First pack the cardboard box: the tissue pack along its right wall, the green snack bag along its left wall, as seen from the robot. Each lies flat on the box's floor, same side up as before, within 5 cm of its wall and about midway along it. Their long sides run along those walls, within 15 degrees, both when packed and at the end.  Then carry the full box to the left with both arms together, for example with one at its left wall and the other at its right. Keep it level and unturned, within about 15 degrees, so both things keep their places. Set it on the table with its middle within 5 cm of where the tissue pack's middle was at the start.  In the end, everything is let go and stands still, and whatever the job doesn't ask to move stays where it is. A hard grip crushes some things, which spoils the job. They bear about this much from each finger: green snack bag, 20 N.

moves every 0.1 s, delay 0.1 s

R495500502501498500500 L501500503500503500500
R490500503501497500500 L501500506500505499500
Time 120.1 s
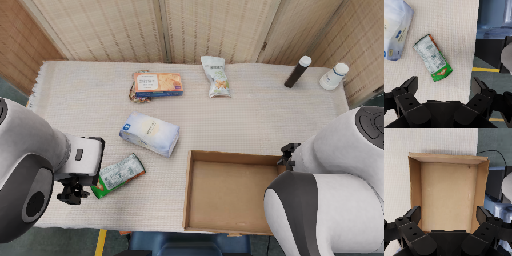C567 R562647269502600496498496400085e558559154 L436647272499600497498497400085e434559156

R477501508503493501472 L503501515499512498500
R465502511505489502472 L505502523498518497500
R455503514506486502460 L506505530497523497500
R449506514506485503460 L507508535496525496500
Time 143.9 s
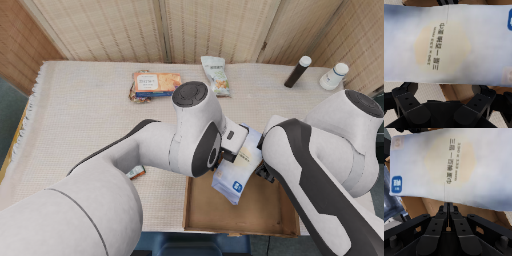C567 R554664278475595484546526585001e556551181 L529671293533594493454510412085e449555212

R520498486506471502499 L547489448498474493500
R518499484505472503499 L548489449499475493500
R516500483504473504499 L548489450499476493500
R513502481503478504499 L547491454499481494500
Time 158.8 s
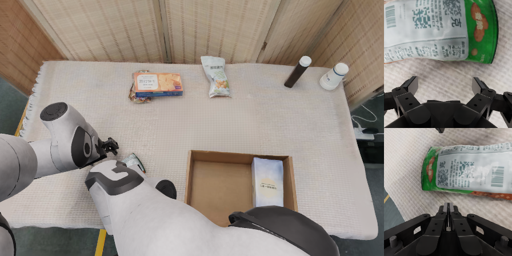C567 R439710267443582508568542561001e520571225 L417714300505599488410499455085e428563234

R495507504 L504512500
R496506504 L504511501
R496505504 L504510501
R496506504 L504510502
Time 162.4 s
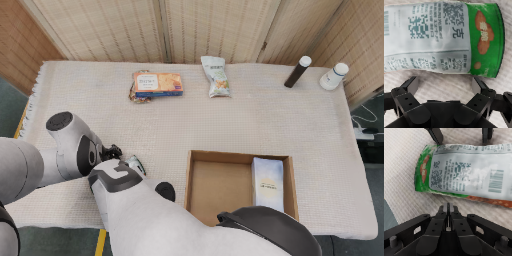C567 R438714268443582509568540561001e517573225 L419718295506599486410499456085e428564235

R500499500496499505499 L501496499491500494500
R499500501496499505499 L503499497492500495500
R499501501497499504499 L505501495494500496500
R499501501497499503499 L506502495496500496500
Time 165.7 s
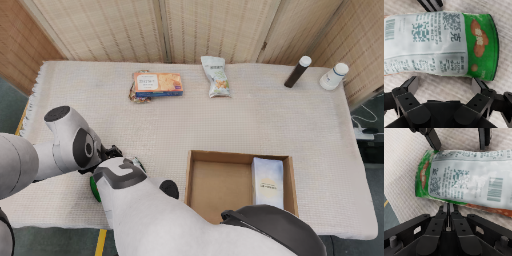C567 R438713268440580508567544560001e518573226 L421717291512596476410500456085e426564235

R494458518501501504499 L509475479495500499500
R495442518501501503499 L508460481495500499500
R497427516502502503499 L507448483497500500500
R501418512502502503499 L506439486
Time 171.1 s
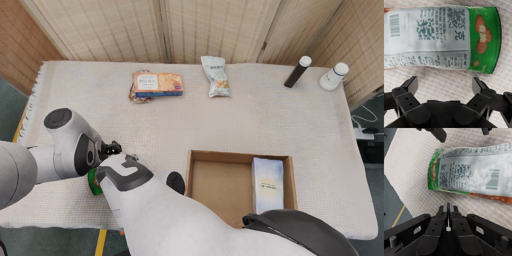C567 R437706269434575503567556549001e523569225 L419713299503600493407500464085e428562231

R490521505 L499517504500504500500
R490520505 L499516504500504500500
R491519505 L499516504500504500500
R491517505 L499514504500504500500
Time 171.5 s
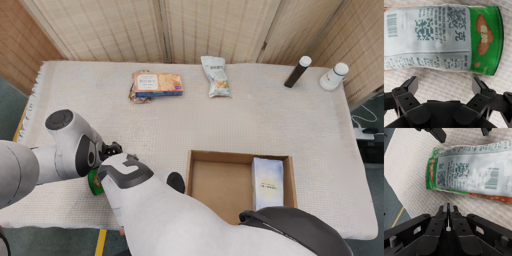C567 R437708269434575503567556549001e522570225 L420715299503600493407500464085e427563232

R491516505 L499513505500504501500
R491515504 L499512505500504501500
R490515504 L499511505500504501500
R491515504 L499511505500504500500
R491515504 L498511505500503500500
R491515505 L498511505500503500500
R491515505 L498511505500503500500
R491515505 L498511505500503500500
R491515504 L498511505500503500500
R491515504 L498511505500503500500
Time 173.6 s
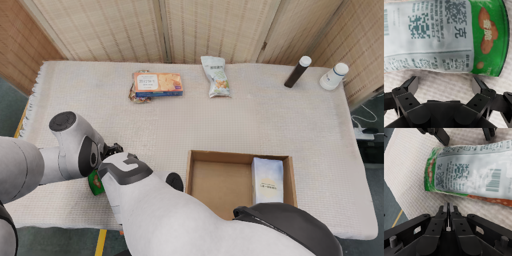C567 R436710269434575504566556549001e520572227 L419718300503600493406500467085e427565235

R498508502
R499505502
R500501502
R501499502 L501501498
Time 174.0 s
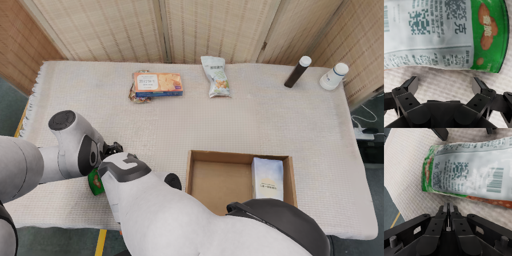C567 R435713269434575504567556549001e519574228 L419718300503600493405500467085e427565235

R501498501
R501498501
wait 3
R501499500
R501500500
R500501499 L500500498
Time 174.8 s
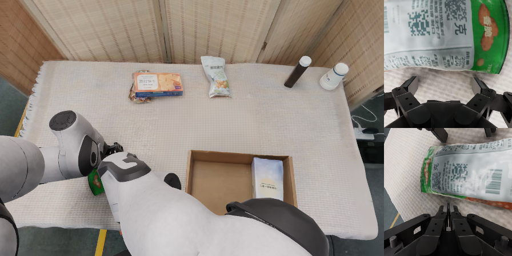C567 R435713270434575504567555549001e518574228 L419718300503600493405500468085e427565236

R500503499 L500501498
R500504499 L500502496
R500505499 L500502494
R499505499 L501502492
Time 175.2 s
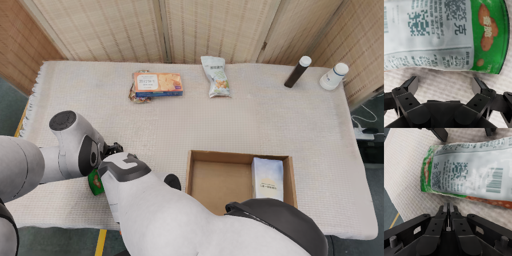C567 R435713270434575505567555549001e518574228 L419719300503600493405500468085e427565236

R499504499 L503502489
R499504499 L504502485
R499504499 L505501482
R499504498 L506501480
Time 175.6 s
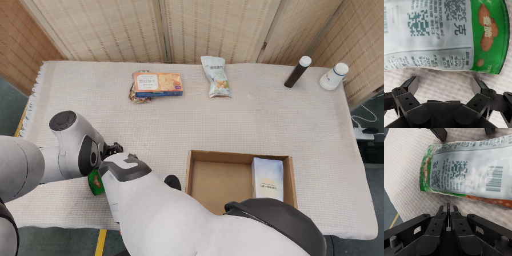C567 R435714269434575505567555549001e518574228 L419719300503600493405500468085e427565236

R499504498 L506501478
R499504500 L507502476
R499503502500500500499 L507502474498500500500
R498502506500501501499 L508503471496500500500
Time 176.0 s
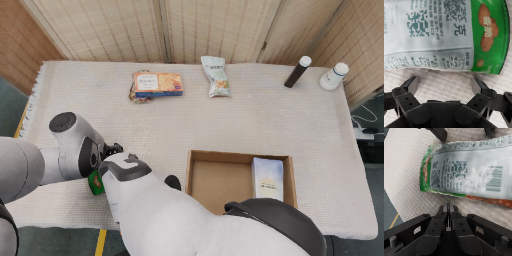C567 R435714269434575505567555549001e518574228 L419719300502600494405500468085e427565236

R497502509 L509504469495500499500
R497501511501501501499 L509504468495500499500
R497501512 L510505466494499499500
R497500511501501501499 L510506464494499499500
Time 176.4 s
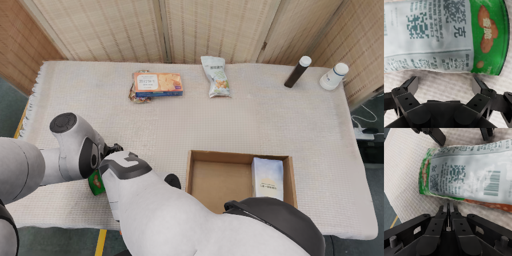C567 R435713271434575506567555549001e518575229 L419719299502600494405500468085e427565235

R497500509 L510506463493499499500
R497499509501501501499 L510506462493499499500
R497499509 L511506462493499499500
R498499509 L511506462493499499500
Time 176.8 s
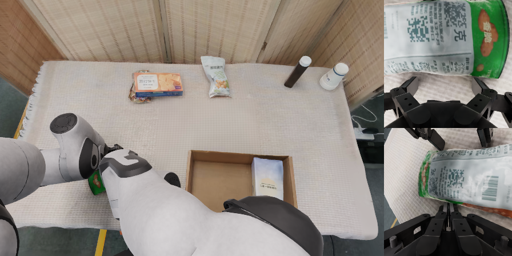C567 R434713273434575507567555549001e518575229 L420719299502600494405500468085e427564235

R498500508 L510506462493499499500
R498500508 L510506462493499499500
R498500508 L510506462493499499500
R498500508 L510506462493499499500
R498500508 L510506462493499499500
R498500508 L510506462493499499500
R499500508 L510506462493499499500
R498498509 L510505463493499499500
R498497509 L510503463493499499500
R498494510 L510500464493499499500
R498491511 L509496465493499499500
R497486512 L509491466493499499500
R497481513 L509487468493499499500
R498476514 L509482469493499499500
R498470515 L509479470494499499500
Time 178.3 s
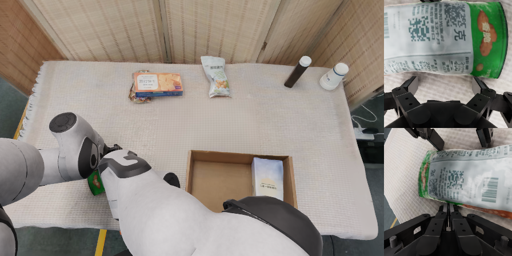C567 R434713272434575506568555549001e518575229 L419718298502600492405500468085e427564234

R498467516 L509479471495499499500
R498466516501502502499 L509481472495499499500
R499469515501502502499 L510487470495499499500
R499473513501502502499 L510492469495500499500
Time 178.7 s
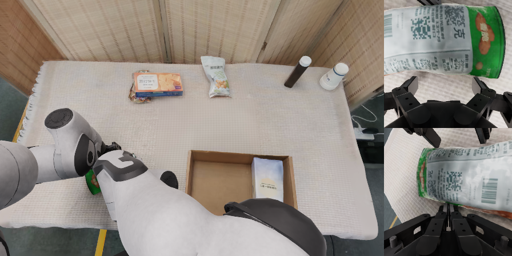C567 R433711273435576507568554549001e518574228 L419713299502600492405500468085e428562231

R500476512 L511496468495500499500
R500477512 L511498468494500499500
R500477512 L511498468494500499500
R500477512 L511498468494500499500
R500477512 L511498468495500499500
R500477512 L511498468495499499500
R500473512 L511494468495499499500
R500468512 L511490468495499499500
R501454512 L511476469495499499500
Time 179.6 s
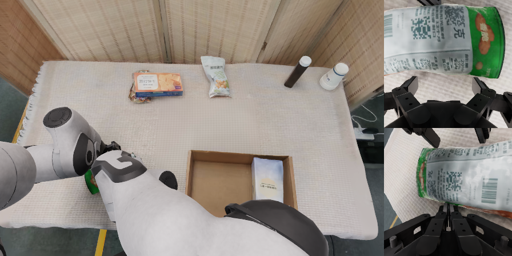C567 R433710273435576507569554549001e519573227 L419712299502600492405500468085e428561230

R501440512 L511463469495499499500
R504426511501500503499 L513449468495499499500
R507416510502500503499 L516440467495498499500
R508430509502500503499 L517454466495498499500
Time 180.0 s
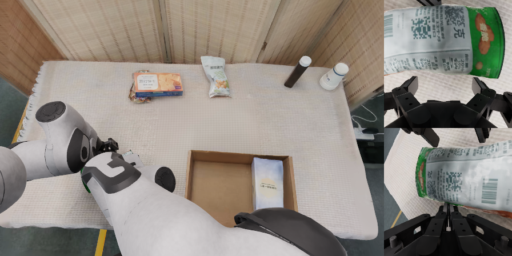C567 R433701274436577506569554549001e522569224 L418703300502600492405499468085e429558223

R520435507502496503499 L527460463494494498500
R533441505501492503499 L537467460494490498500
R544449504500489502499 L547475457493486498500
R552453503500487502499 L554479456493484498500
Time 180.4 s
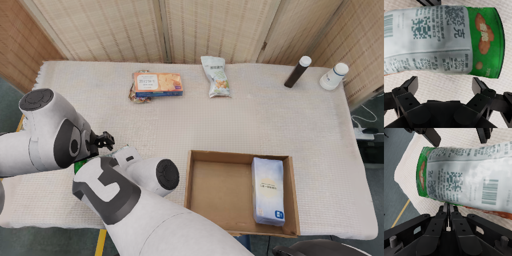C567 R436687274435576504565554553001e530562216 L421689299502600492407499464085e431554212

R550458502500489502499 L554484456494485497500
R550464501500488502499 L555489454494484496500
R550468500501487501499 L556493453493482496500
R546472499501487501499 L553496453493483496500
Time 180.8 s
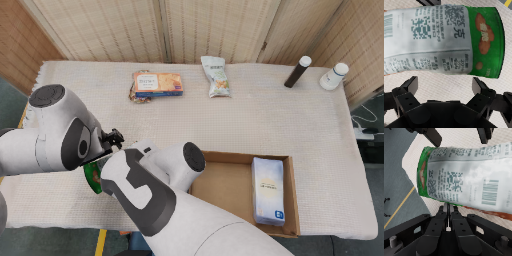C567 R450681274434575494557555561001e539556210 L431683297502600492412498452085e434552205

R547475500502486501499 L556498453493482496500
R548477499502485501499 L558499454494482496500
R544479499502486501499 L556500454494483496500
R544479498502486501499 L558499454494483495500
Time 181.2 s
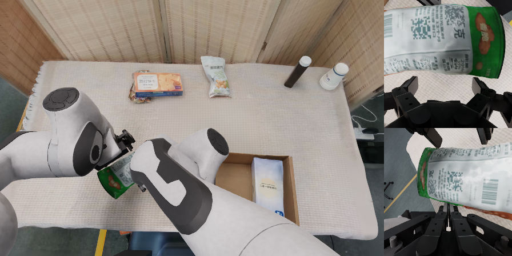C567 R464679273436575484547555569001e546554207 L442682293505599491420498439085e436552201

R544480497502485501499 L559499454494482495500
R541480497502486501499 L557499455494483496500
R541482496501485500499 L560499455495483496500
R542483496501484500499 L562499455495482496500
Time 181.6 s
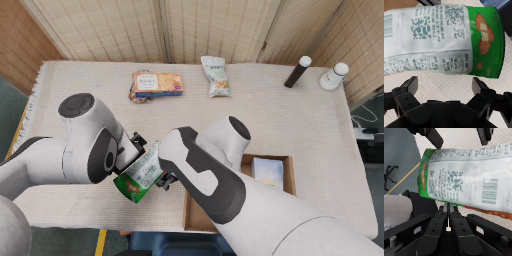C567 R479678273439575474536555575001e550553206 L454681289509599490431499428085e438551198

R538484495501485499499 L559499457496483496500
R538485496500484498499 L561499458497483497500
R537485496500483497499 L562499460498482497500
R533486497500484497499 L559499462499483497500
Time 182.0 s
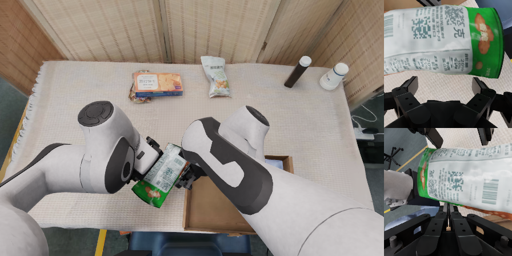C567 R494678272445576464524555580001e553553206 L467681284512599490443498418085e439551195

R532487497499483497499 L560500463499482498500
R532489496499482496499 L562500464499482498500
R529491496498483496499 L560500465500483498500
R529493496498483496499 L562500467500483497500
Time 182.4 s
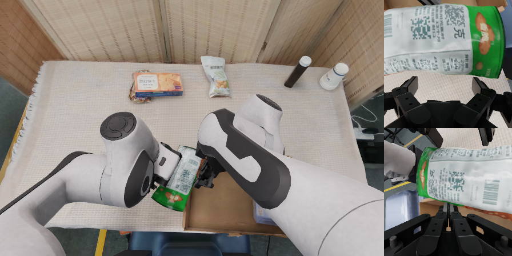C567 R509677271455578456512554584001e555553206 L479681279513599491458498409085e441551193

R528496495498482495499 L563500468501482497500
R526498495497482495499 L562499470501483497500
R526500495497482495499 L564499471501483497500
R527502494497483496499 L566498473501483496500
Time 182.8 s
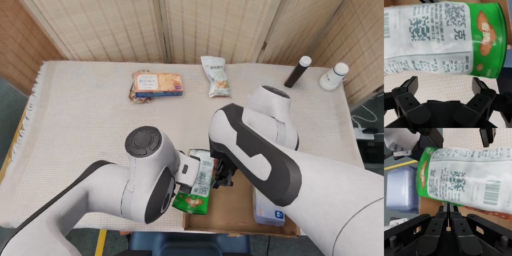C567 R522676271467580450500553585001e556553207 L492682274514599494473498404085e443551191

R525503494497484496499 L565498475501484496500
R526504493496486496499 L567500477501486495500
R528506491496488496499 L570503479500488495500
R517504492497492497499 L559503483500492494500
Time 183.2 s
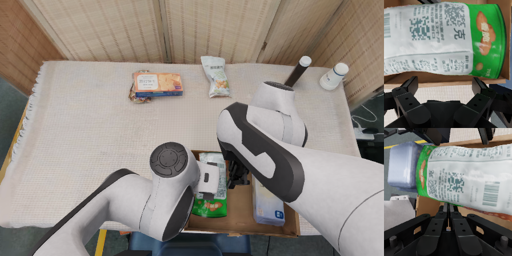C567 R534677270479581446488553584001e557554209 L504682270514599499488501401085e445552190

R511512492497495498499 L552513487499496494500
R505520492497498499499 L546522490499498495500
R499533492497498499499 L540535492498499495500
R495543492497499499499 L536545492498500496500
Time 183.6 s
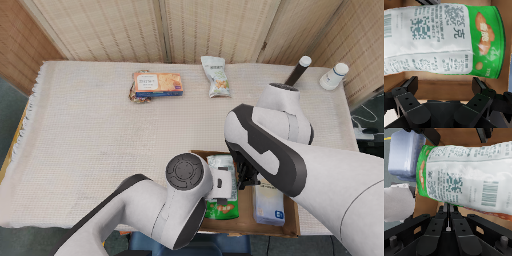C567 R541681270482581444485554583001e557555212 L511686268515599501494502400085e447552194

R491539491 L532540492498501496500
R489541491 L530543493498501496500
R487540491 L528542494499501496500
R485533492 L526535495499501496500
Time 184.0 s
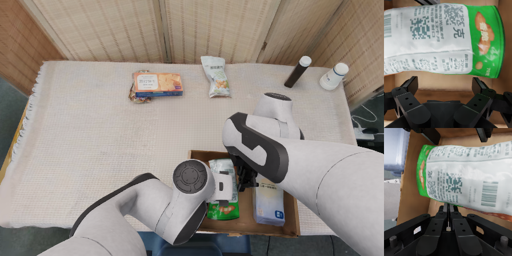C567 R543693270484580443484555582001e555558221 L513698267515599501494502400085e449555209

R483530491 L525533495499501496500
R483526491 L524529495499501496500
R483522491 L524525495500500496500
R483519491 L524521495500500496500
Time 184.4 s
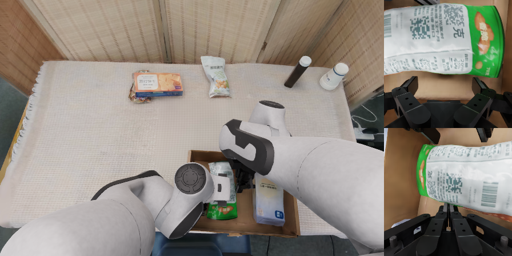C567 R544703270485581443485555582001e554561227 L514708267516599500494501400085e451559221

R483515492 L523517495501500497500
R483512492e502504507 L523513495501501497500
R482507493e503502504 L523508496501501497500
R483506493 L523507496501501496500
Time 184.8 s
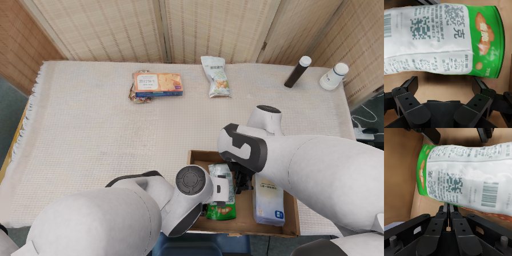C567 R544709270485581443484555582001e553563231 L514714267516599499494500400085e454562226

R484505493 L525506497501501496500
R485505494 L525506497502501496500
R485505493 L525506497502500496500
R485504493 L525505496501500496500
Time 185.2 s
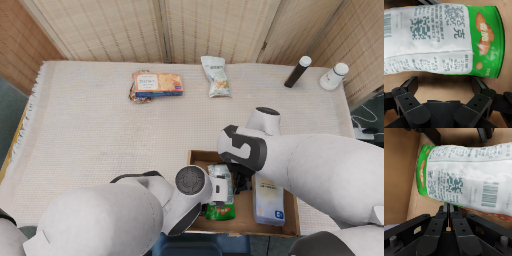C567 R543711270484581443484555582001e554564233 L513716267515599499494500400085e455563228

R485502493 L525503496501500496500
R485500494 L525500497501500496500
R484498494 L524499497502500496500
R484498494 L524498497502500496500
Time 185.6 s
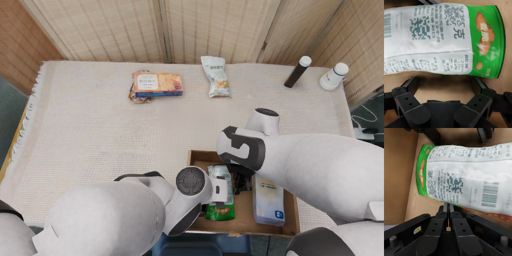C567 R543712269484581443485555582001e554565234 L514717267515599499494500400085e456564229

R484498494 L524498497502500496500
R484498494 L524498497502500496500
R484498494 L524498497502500496500
R484498494 L524498497502501496500
R487497494498500500499 L521498497501500496500
R489497494 L518498497501500497500
R495496494 L511496497501500498500
R500494494498499499499 L504494496500500499500
R502494494 L500480496
R504493494 L497466496
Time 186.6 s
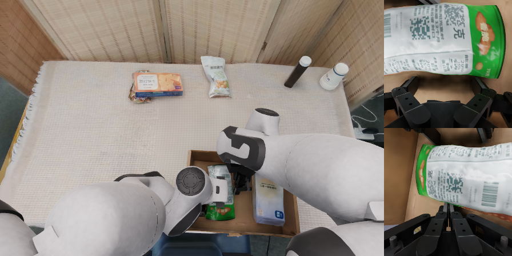C567 R544712270484581443485555582001e554565234 L514717267515599499494500400085e455563228

R500493494 L496452496
R495493492498499501499 L494441496501500497500
R492494491498498502499 L492440495502501497500
R485494489497499505499 L484442494503501497500
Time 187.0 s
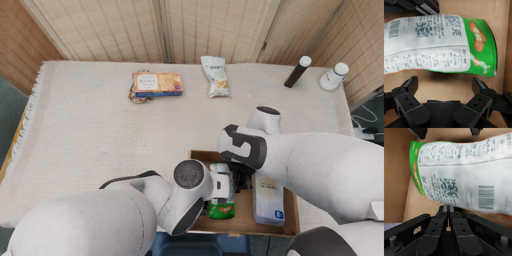C567 R544712271484581444484554583001e554565234 L515707267519598496495497400085e451559222

R479495488497499507499 L475446494503500497500
R479495488497500507499 L470454495503500497500
R478496487497500508499e511499500 L460460496503499498500
R477497488497500509499e512500501 L453466497502499498500
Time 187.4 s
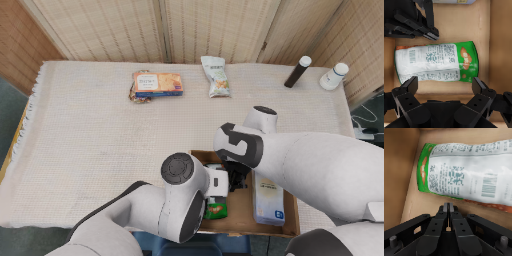C567 R538711272480581445480552583001e554565234 L514693267524597496493498400085e448553203

R485491488497501508499 L453477497502496499500
R494485489497501507499 L458485497502494500500
R508474488497501504499 L471492495501491501500
R517462487496500502499 L481495493500488501500
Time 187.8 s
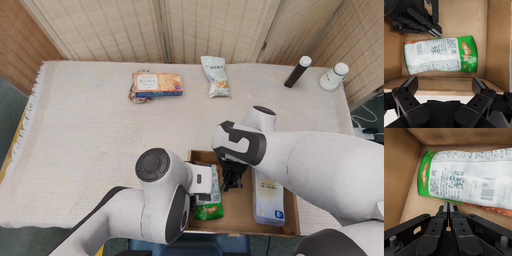C567 R533710272474579445476550583001e556565233 L504686268525597498495499400085e447552191

R522454486496501501499 L487496493499486501500
R528448485497502499499 L490496494499484502500
R533447483498504497499 L490495494499483502500
R535449481498504495499 L490495495499482503500
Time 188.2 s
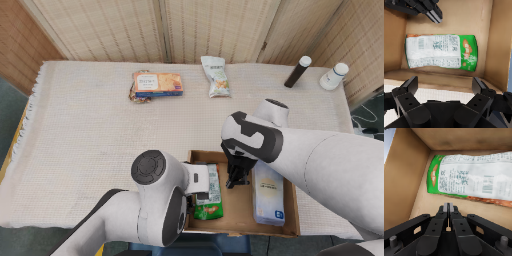C567 R537701274469578445477550584001e558562229 L502685268525597499505497400085e446552188

R537450478498509492499 L489495496499481503473
R537452476498514489499 L488495496499479504473
R530463473498512489499 L487495496500483504474
R526467472498515487499 L487495496500483504464
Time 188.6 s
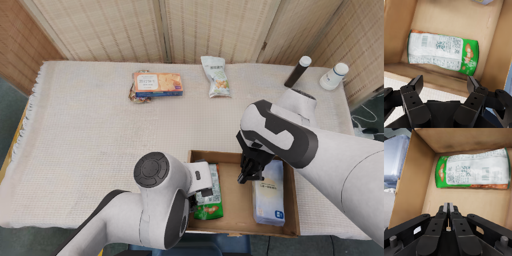C567 R545688276466580450486548586001e560557219 L503685268524597500521495402064e447552187

R523470471497518486499 L486495497499481505476
R524475471497521485499 L485495497499479505477
R526478471497523485499 L485495497499478506491
R529485471498524484514 L485495497499478506500
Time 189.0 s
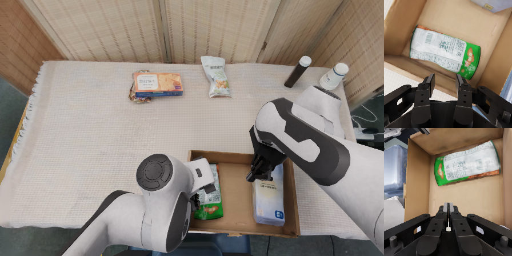C567 R550680276464583457507548587001e561554209 L503684268522597502537493407034e448552184

R531491472499525484514 L485495497499478507500
R532496473499525484532 L485495498499478507500
R532499472499525484521 L486495499499478506500
R532500473498525484519 L487494500498478506500
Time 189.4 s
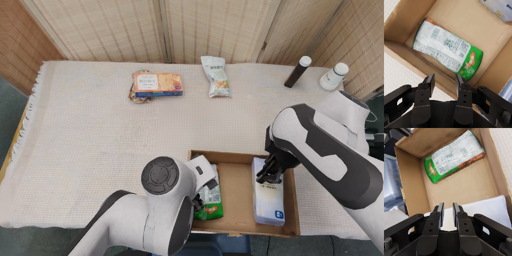C567 R557677276463587468534545583022e562552201 L503683267518598503554492416034e450553181

R532500473498525484507 L488494501498477506500
R532500473498525485500 L488494501498477506500e516508475
R532500473499525485500 L489494501499477506500e517508475
R532500473499525485500 L488494501499478506500
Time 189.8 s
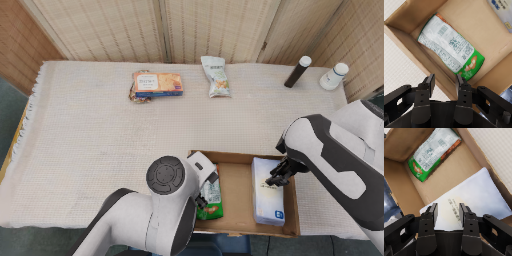C567 R566677276466592478558539572034e561551195 L503682267515599503570491429034e452554179

R531500473499525485500 L488494501499478506500
R530500473499525485500 L488494500499477507500
R528501474499525485500 L488495501499477507500
R526501474499525485500e482501467 L488495501499477507500
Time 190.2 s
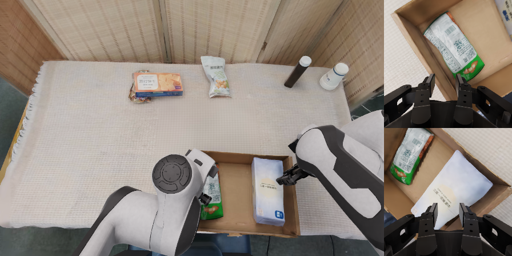C567 R576677276472595487578530555034e560551190 L503681267512599503583492445034e454555176

R523502474498524486500 L488495501499478507500
R516502473498518488500 L487496501500483506500
R514502474498517488500 L487497501500484506500
R512503474498517489500 L487497501500484506500
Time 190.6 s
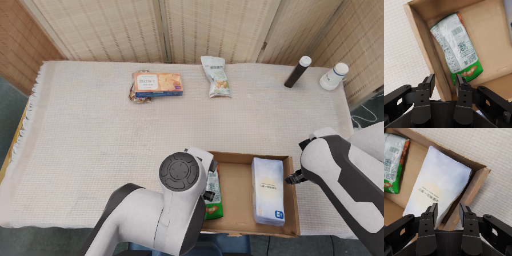C567 R582676276479598494590522537034e558551186 L503680267509600502592493461034e456556175

R512503475497517489500 L487498501500485506500
R511503474497518489500 L487497501500484506500
R511503475498519488500 L488497501499483507500
R510503475498517488500 L488497501499484507500
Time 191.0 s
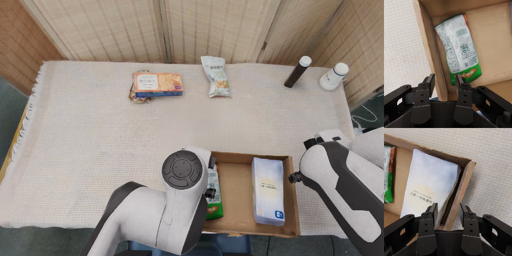C567 R586676276484599498596516522034e557551184 L503679267507600501596494473034e458556174

R508503474498518487500 L488497501500484507500
R508503474498520487500 L488497501500484506500
R506503474498518488500 L487498501500486506500
R505503474498515489500 L487499501500489506500
